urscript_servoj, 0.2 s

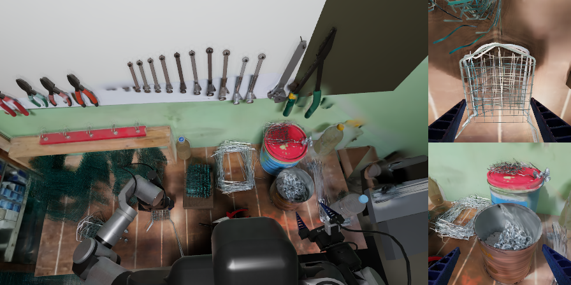R joints 65 -46 -13 -136 5 -17 -46, 239 -322 237, 92 26 -28, 27 -96 0, 103. L joints -30 52 -32 -97 55 88 53, 325 281 43, 0 0 -100, 1 -100 0, 84. Camera 55 40 1262, 43 -2 -90, -7 -100 -1
servoj([1.1380, -0.7958, -0.2293, -2.3766, 0.0868, -0.2897, -0.8017]) # right
rq_move(0) # right
servoj([-0.5193, 0.9049, -0.5671, -1.7010, 0.9573, 1.5366, 0.9295]) # left
rq_move(47) # left

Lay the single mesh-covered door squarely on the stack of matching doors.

servoj([-0.5214, 0.8935, -0.5786, -1.6751, 0.9483, 1.5188, 0.9381]) # left
rq_move(73) # left
